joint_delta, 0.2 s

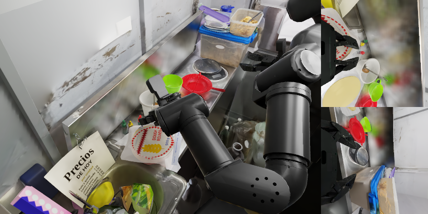R joints 46 -12 -5 -148 -13 22 4, 377 -211 116, 95 19 -25, 19 -98 -2, 95. L joints 54 50 53 -140 86 50 25, 361 409 97, 71 0 -70, 0 -100 0, 34. Camera -159 757 740, 57 -46 -68, -62 -78 0

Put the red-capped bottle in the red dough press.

L496507498504505502505499
